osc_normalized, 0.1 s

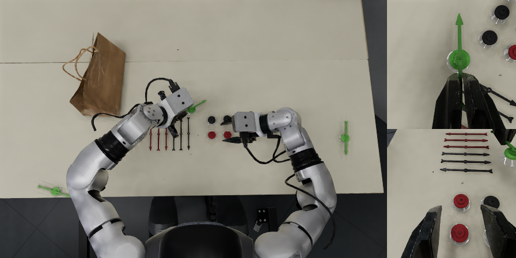R 283 -81 57, -7 81 -58, 100 7 -1, 37. L 339 31 63, 27 -52 -81, -87 -49 2, 3. Camera 149 7 860, 18 0 -98, -2 -100 0

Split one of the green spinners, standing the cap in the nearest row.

[0.000, 0.000, 0.000, 0.000, 0.000, 0.000, 0.07, -0.084, -0.028, 0.005, -0.002, 0.001, -0.138, 1.00]
